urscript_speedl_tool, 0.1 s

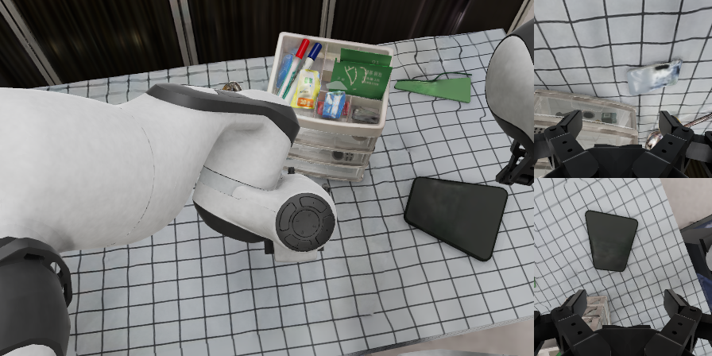R 332 555 320, 1 100 2, -26 2 -97, 85. L 33 769 358, -3 85 52, -100 0 -6, 85. Camera 880, 0 89 45, 100 0 0

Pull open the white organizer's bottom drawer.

speedl(in_tool([0.000, 0.000, 0.000, 0.00, 0.00, 0.00]), a=5) # right
rq_move(0) # right
speedl(in_tool([0.026, -0.045, 0.078, 0.12, -0.04, 0.15]), a=5) # left
rq_move(0) # left
